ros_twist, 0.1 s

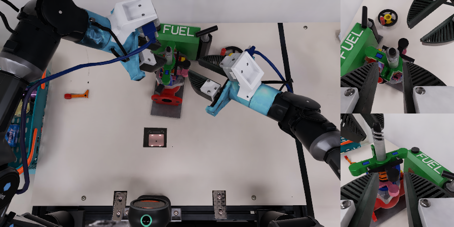R 371 -79 191, 57 76 -32, 80 -61 0, 31. L 394 18 224, 19 -62 -76, -95 -30 1, 31. Camera 106 -15 709, 28 1 -96, 0 -100 -1

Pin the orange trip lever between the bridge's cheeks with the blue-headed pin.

right_twist: {linear: {x: -0.005, y: -0.024, z: -0.001}, angular: {x: -0.01, y: 0.05, z: -0.16}}
right_gripper: {position: 0.034}
left_twist: {linear: {x: 0.001, y: 0.003, z: 0.001}, angular: {x: -0.02, y: -0.02, z: 0.02}}
left_gripper: {position: 0.033}
